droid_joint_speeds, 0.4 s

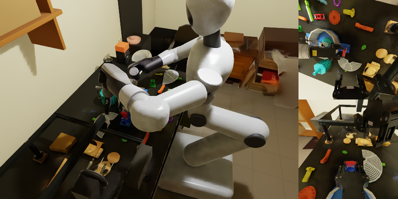R joints 51 17 -69 -71 31 16 42, 419 162 103, -1 87 -50, 100 2 1, 39. L joints -104 52 111 -92 14 -33 -59, 481 228 190, 22 -13 -97, -21 96 -17, 57. Camera 44 879 976, 21 -69 -69, -96 -29 0

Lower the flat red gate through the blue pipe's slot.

[-0.02, -0.02, -0.02, 0.07, -0.02, -0.06, 0.00, 1.00, 0.00, 0.00, 0.00, 0.00, 0.00, 0.00, 0.00, 0.17]
